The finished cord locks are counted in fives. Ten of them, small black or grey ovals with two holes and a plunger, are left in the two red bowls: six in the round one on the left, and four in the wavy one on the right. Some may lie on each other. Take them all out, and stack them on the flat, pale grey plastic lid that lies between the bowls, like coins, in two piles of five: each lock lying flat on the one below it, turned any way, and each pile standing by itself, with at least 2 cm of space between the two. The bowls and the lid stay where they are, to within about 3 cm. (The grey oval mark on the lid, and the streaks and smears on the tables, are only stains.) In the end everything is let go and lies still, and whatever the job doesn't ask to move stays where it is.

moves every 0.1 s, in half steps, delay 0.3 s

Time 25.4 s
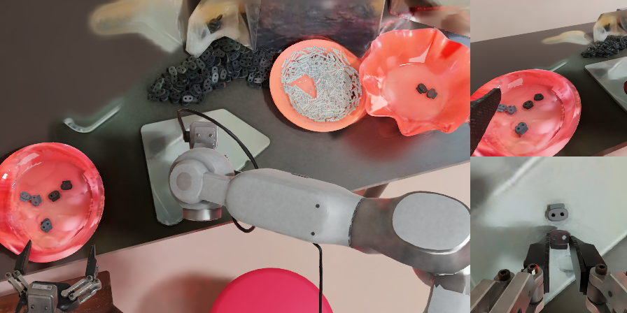C572 R482839355500594535600500500021e561735295 L423809315508527596600500492100e397779154

R500500524
R500502524500502500490
R499504518
R499506514500500500504
R499508508
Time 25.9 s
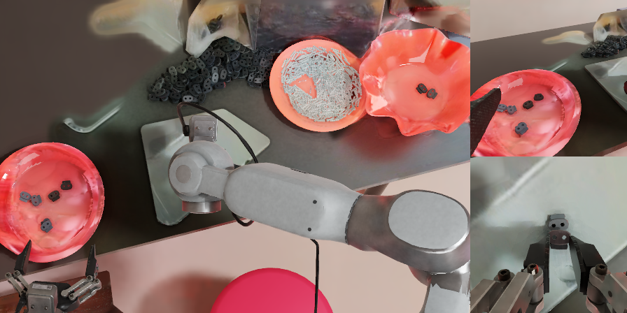C572 R481839359500594535600500500021e560735295 L423809315508527596600500492100e397779154

R500508504500500500490
R502506500e502512496
R502504500500500500504e502510496
hold
R504500502500500500490
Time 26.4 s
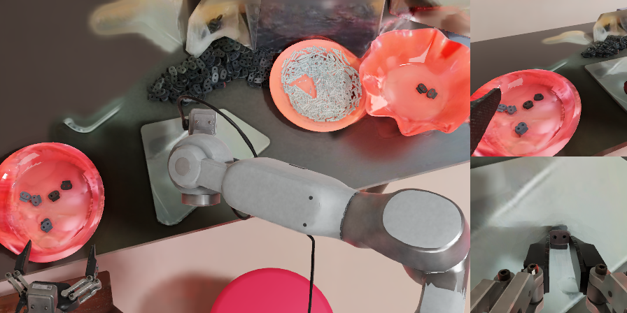C572 R481840361500594535600500500021e558736296 L423809315508527596600500492100e397779154

R504500502500500500514
R502500500500500500510
R502500500500500500507
hold
hold
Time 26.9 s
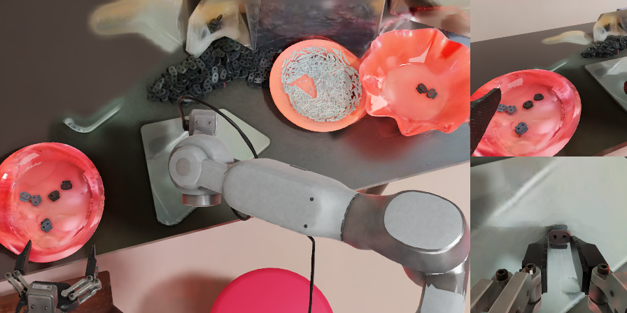C572 R481841361499594534600501500023e558737295 L423809315508527596600500492100e397779154

hold
R498486500
R498472500
R525452510502496500500
R555442517504492500500
R594436530504490500496
